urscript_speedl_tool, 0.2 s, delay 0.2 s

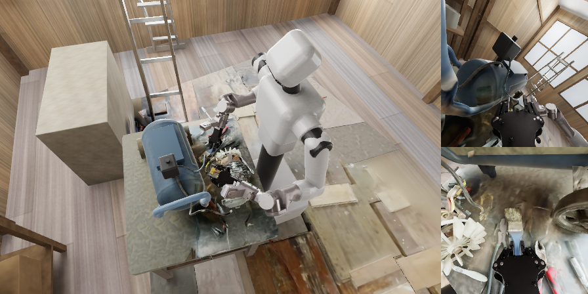R -45 1205 781, -29 77 -56, -69 24 69, 19. L -34 922 487, -82 11 56, 37 -65 67, 38. Camera 1221, 0 84 55, 100 0 0

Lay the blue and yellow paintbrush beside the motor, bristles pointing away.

speedl(in_tool([0.003, -0.008, -0.021, 0.01, -0.03, 0.02]), a=5) # right
rq_move(255) # right
speedl(in_tool([0.000, 0.000, 0.000, 0.00, 0.00, 0.00]), a=5) # left
rq_move(117) # left
